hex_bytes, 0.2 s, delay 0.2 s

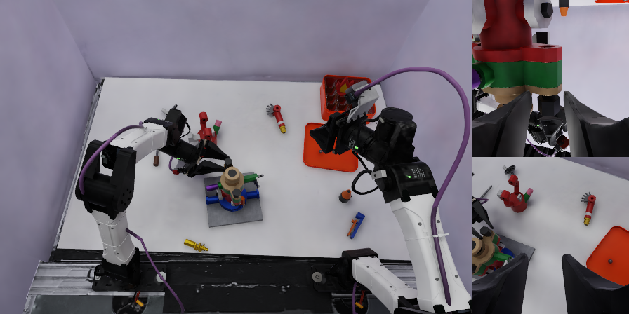R 207 626 450, -53 31 79, 85 14 51, 34. L -32 819 461, 84 50 -20, 22 2 98, 33. Camera 965, 0 86 51, 100 0 0

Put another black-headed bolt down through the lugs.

8008008008008008009D68657C374387F927807A2D
